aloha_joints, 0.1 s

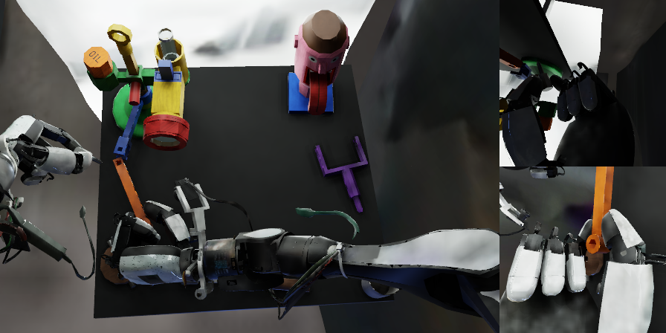R joints -34 -98 73 -53 24 -117, 395 166 51, 59 28 -76, 42 -91 -1, 14, tips 43 86 59, 44 47 64, 24 70 -1, 38 69 -17, 50 68 -32. L joints 38 -47 70 -123 -18 107, 493 260 76, 31 -82 -48, 70 54 -48, 14, tips 23 -87 74, 22 -45 75, 20 -72 15, 37 -71 4, 53 -69 -8. Camera 150 -3 854, 37 -2 -93, -3 -100 0
[0.658, -0.827, 1.227, -2.146, -0.307, 1.872, 0.15, 0.023, -0.087, 0.074, 0.022, -0.045, 0.075, 0.020, -0.072, 0.015, 0.037, -0.071, 0.004, 0.053, -0.069, -0.008, -0.600, -1.717, 1.282, -0.934, 0.418, -2.035, 0.14, 0.043, 0.086, 0.059, 0.044, 0.047, 0.064, 0.024, 0.070, -0.001, 0.038, 0.069, -0.017, 0.050, 0.068, -0.032]

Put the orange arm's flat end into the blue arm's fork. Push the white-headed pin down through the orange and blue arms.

[0.658, -0.827, 1.227, -2.146, -0.307, 1.872, 0.00, 0.023, -0.088, 0.074, 0.022, -0.045, 0.075, 0.020, -0.072, 0.015, 0.037, -0.071, 0.004, 0.053, -0.069, -0.008, -0.607, -1.714, 1.257, -0.872, 0.390, -2.104, 0.00, 0.043, 0.086, 0.059, 0.044, 0.047, 0.064, 0.024, 0.070, -0.001, 0.038, 0.069, -0.017, 0.050, 0.068, -0.032]
